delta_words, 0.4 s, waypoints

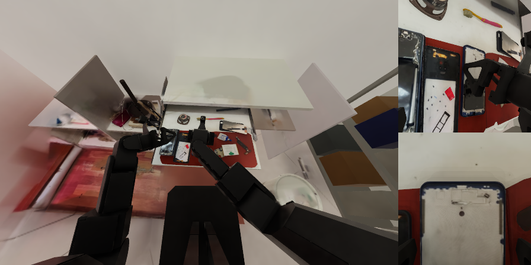R 14 568 289, 5 91 41, 99 1 -13, 87. L -147 458 238, 60 62 51, 74 -67 -6, 99. Base. Camera 593, 0 87 50, 100 0 0

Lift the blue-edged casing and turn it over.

R left 1 down 8 near 1 tipleft 1 close 1 L up 1 tipaway 0 B500499500
